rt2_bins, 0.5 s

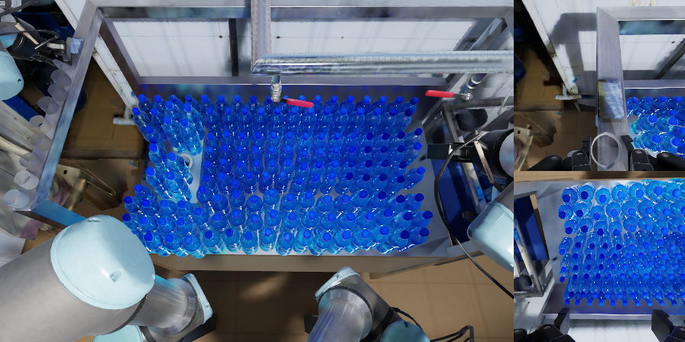R 370 -379 518, 48 -3 -88, 3 100 -2, 88. L 626 494 497, 44 0 -90, 0 -100 0, 35. Camera 82 2 1064, 41 1 -91, 1 -100 -1

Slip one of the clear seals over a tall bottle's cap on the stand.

0 128 128 128 128 128 128 0 139 88 161 128 128 147 255
